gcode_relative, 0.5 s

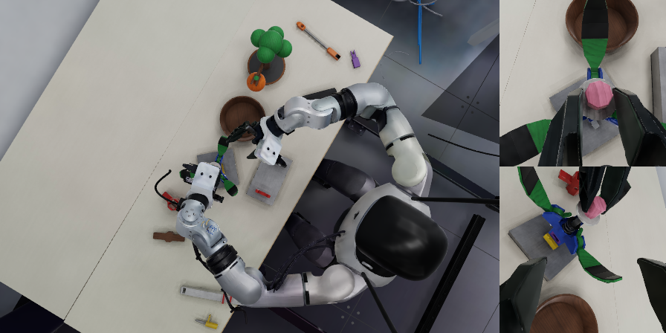R 352 12 170, 37 73 -58, 85 -1 52, 69. L 382 96 143, 17 -69 -71, -97 -24 1, 19. Camera 293 65 1083, 2 -3 -100, -83 -56 0

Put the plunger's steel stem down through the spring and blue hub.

T1 G91 G1 X0.0 Y0.0 Z0.0 A0.0 B0.0 C0.0 S70.3
T2 G91 G1 X-0.2 Y-1.0 Z-12.5 A0.0 B0.0 C0.0 S7.3
